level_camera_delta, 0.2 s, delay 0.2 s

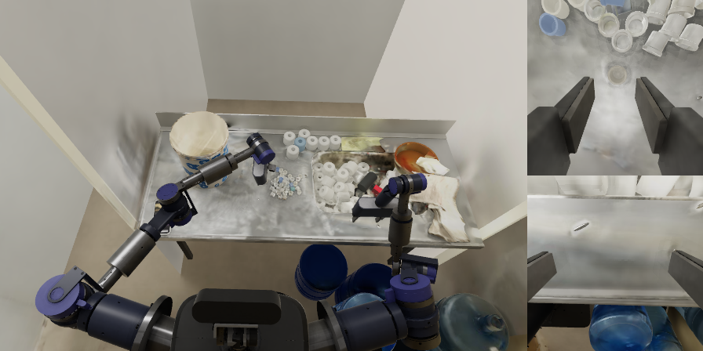R 439 1194 519, -1 100 5, 100 1 0, 90. L 25 1194 724, 14 98 11, -8 13 -99, 32. Camera 1377, 1 85 52, 100 -2 0

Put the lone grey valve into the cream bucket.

R501501498 L505534504499500500501
